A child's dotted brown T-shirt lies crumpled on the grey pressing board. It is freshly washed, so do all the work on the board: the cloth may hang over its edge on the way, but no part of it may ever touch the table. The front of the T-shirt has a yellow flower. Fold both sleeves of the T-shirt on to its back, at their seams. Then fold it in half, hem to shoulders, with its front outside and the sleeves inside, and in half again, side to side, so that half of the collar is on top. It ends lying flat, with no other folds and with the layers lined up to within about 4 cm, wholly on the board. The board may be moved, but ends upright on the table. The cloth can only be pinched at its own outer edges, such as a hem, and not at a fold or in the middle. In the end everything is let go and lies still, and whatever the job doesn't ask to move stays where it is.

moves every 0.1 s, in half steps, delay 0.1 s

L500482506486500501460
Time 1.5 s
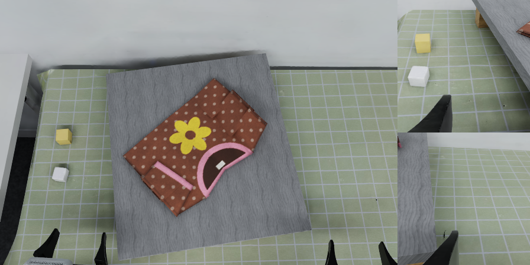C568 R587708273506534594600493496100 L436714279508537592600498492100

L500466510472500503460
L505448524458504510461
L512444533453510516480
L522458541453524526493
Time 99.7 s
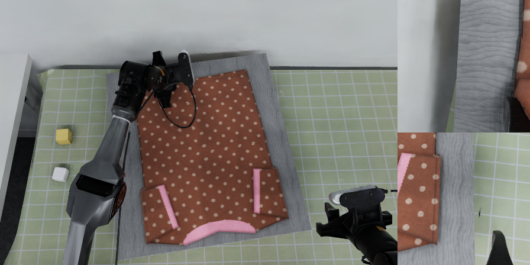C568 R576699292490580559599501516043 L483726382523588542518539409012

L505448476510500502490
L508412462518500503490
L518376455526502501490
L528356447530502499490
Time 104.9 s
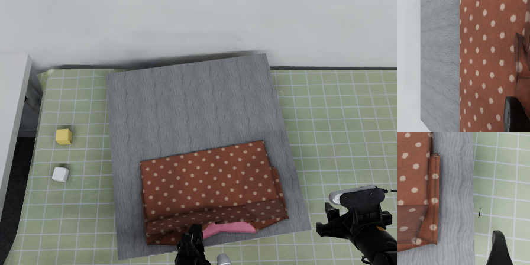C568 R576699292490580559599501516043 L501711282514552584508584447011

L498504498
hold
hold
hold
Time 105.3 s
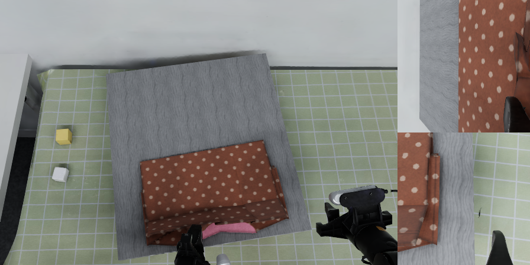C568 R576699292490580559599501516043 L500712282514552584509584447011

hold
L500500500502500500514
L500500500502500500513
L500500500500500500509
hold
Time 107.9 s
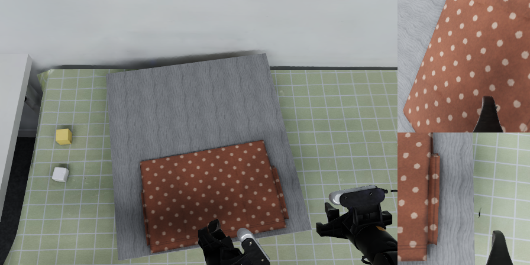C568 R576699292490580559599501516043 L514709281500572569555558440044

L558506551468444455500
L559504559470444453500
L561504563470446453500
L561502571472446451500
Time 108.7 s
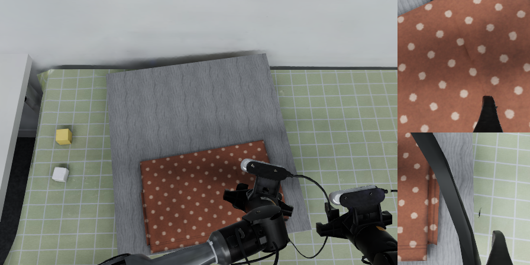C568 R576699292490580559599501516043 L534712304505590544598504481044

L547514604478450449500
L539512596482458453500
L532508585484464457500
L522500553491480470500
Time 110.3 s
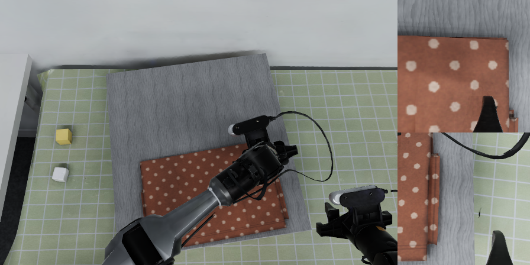C568 R576699292490580559599501516043 L543716326523591535594469517044

L498504500
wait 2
L500506504500498500500
L502508508
L505510512500496498500
L505508516502494498500
L503508516502494498500
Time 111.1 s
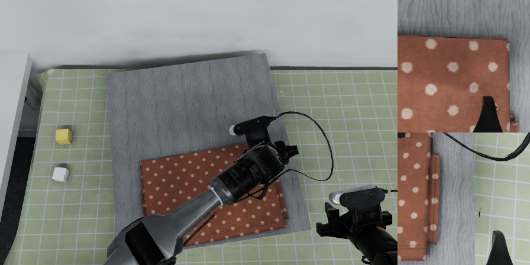C568 R576699292490580559599501516043 L544718326523591535593469518044

L503508518502494498500
L503506520502494500500
L501504518502494500500
L497506516
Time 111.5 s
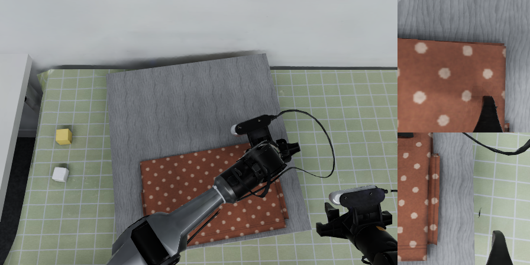C568 R576699292490580559599501516043 L546719328524590536592467520044

L495508516
L495510516
L495512516
L495514512
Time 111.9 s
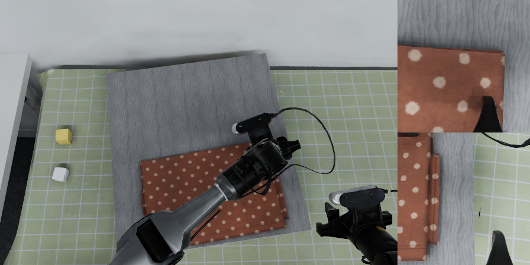C568 R576699292490580559599501516043 L546721330524590537592467522044

L492514508
L492512504
L494514504500498504500
L494514504
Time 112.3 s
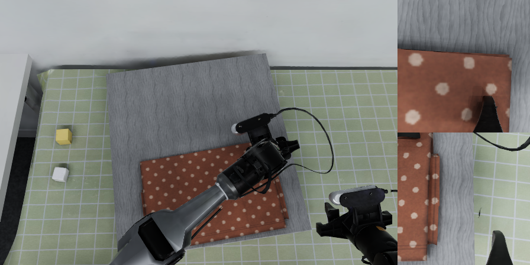C568 R576699292490580559599501516043 L546723331523590536592467522044

L492516504
L490522504500498506500
L490528502500498506500
L490530502498500506500
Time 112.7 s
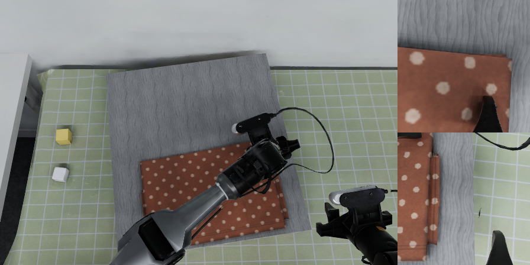C568 R576699292490580559599501516043 L547723331524590537592466522044

L500500500500500500500
L500500500
L498504500
L496504500
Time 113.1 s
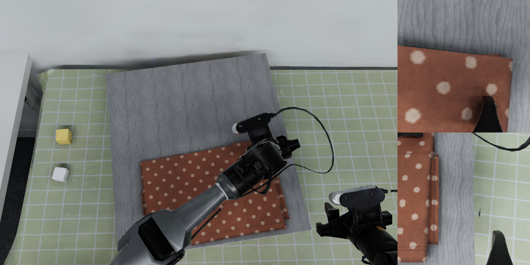C568 R576699292490580559599501516043 L547723332525589538591466522044

L496504500
L496504498
L492502500
L490498500498500504500
L490502500498500506490
L492506500498500504490
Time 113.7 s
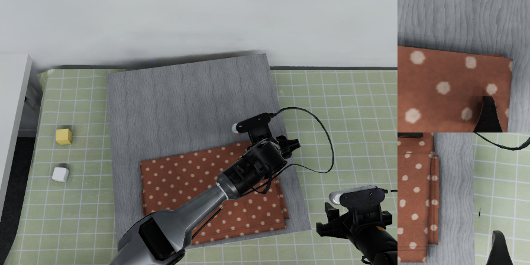C568 R576699292490580559599501516043 L547723332524590538591466522041

L490508498498500504486
L488508499500500506491
L490506500500500504492
L492504500500500502495
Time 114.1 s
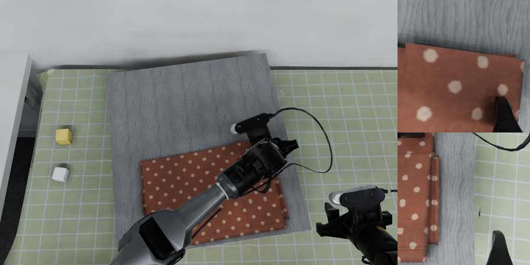C568 R576699292490580559599501516043 L546724331522590537592468523025

L494504502500500502484
L496504502502500502486
L498502502502500502495
hold
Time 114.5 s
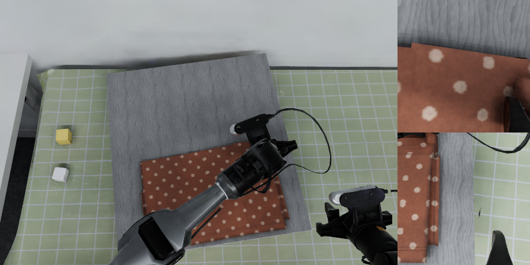C568 R576699292490580559599501516043 L545725331521591536592469523012

L496500502
L496500502
L498500502500500502488
hold
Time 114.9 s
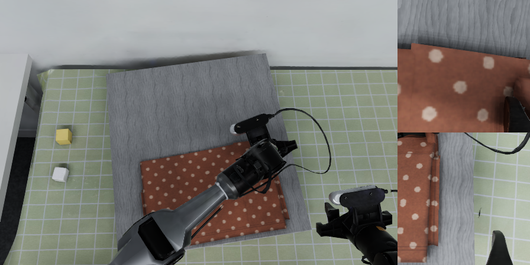C568 R576699292490580559599501516043 L545725332521591537592469523012

hold
hold
hold
hold
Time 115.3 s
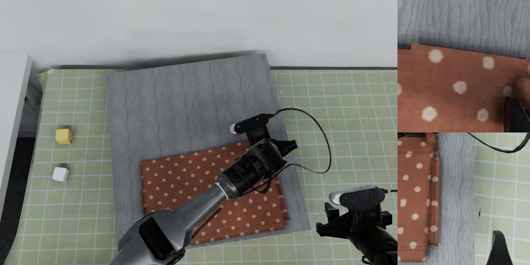C568 R576699292490580559599501516043 L545725332521591537592469523012

hold
hold
hold
L500498500500512500490
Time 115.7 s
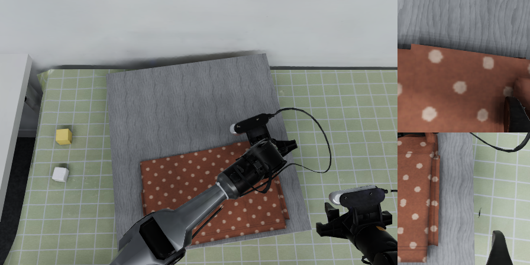C568 R576699292490580559599501516043 L545725332521591537592470524012

L500496502500524502490
L500492502500540504490
L500488504500550502490
L500484506500556500490
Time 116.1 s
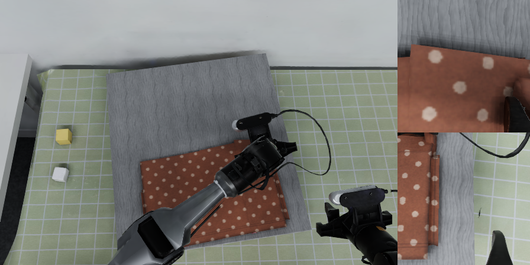C568 R576699292490580559599501516043 L545725331523591533596472510012

L500480508500558498490
L501478522499548488490
L499478532497538482490
L494480538499514474490
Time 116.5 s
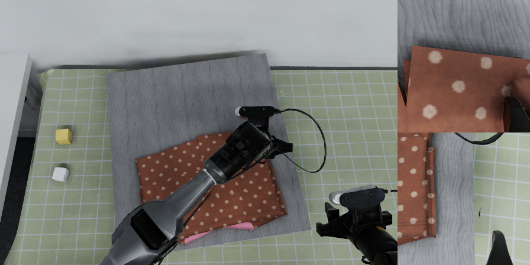C568 R576699292490580559599501516043 L544723334533591523594470483012

L490478539499496468490
L489468525505474470490
L493448512511460471490
L488432503513450473490
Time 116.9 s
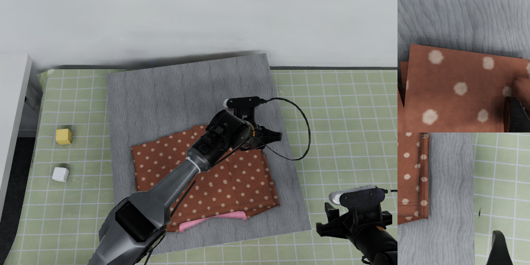C568 R576699292490580559599501516043 L540724339542588523591459488012

L484424497513450475490
L474408493507458476490
L466396492501464476490
L464398492499474478490
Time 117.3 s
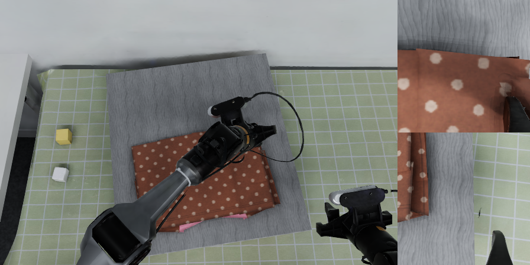C568 R576699292490580559599501516043 L536714338542582538586451511012

L464406494497480480490
L474438495497488486490
L486466497500492492490
L498482494500496494490
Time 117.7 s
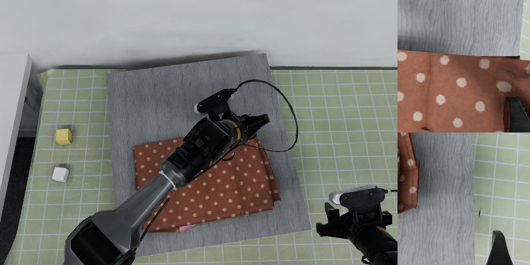C568 R576699292490580559599501516043 L531702338544579542581445519012

L502486494500498494490
L504484496500500494490
L504482496500500494490
L504482498
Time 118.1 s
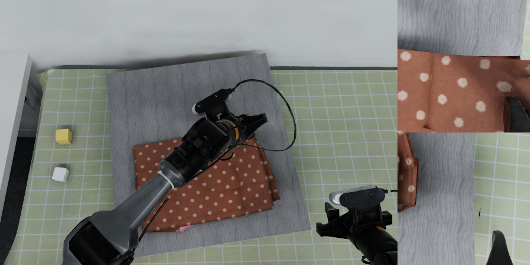C568 R576699292490580559599501516043 L530702338543580542581445521012

L502486498
L502492500
L502494500
hold
